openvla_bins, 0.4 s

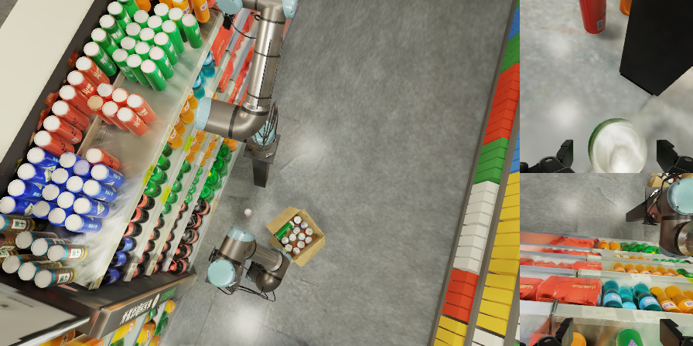R -106 -564 1195, -22 16 96, -28 94 -21, 87. L 8 670 2398, -35 33 88, -36 -91 20, 87. Camera 2610, 0 -22 -98

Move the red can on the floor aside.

128 128 128 128 128 128 255 128 115 71 128 128 128 254
